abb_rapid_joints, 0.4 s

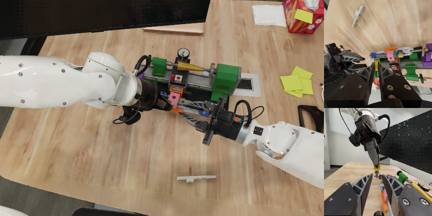R joints -6 -26 -34 -105 57 -37 15, 391 -46 215, 29 95 -9, 94 -27 21, 25. L joints -29 -44 39 -120 42 -22 -21, 404 12 235, 32 -51 -80, 52 80 -30, 6. Camera 81 -15 802, 47 6 -88, 13 -99 0
T_ROB_R: MoveAbsJ [-5.8,-25.8,-33.9,-105.1,57.3,-37.1,15.1], vmax, fine, tool0;
T_ROB_R: g_MoveTo 25.3;
T_ROB_L: MoveAbsJ [-29.2,-43.7,38.6,-120.2,42.3,-21.5,-21.2], vmax, fine, tool0;
T_ROB_L: g_MoveTo 6.0;

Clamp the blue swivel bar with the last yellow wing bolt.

T_ROB_R: MoveAbsJ [-5.0,-24.6,-34.6,-105.8,56.5,-35.5,16.7], vmax, fine, tool0;
T_ROB_R: g_MoveTo 24.8;
T_ROB_L: MoveAbsJ [-28.5,-47.1,37.7,-118.4,39.5,-20.6,-23.2], vmax, fine, tool0;
T_ROB_L: g_MoveTo 0.0;
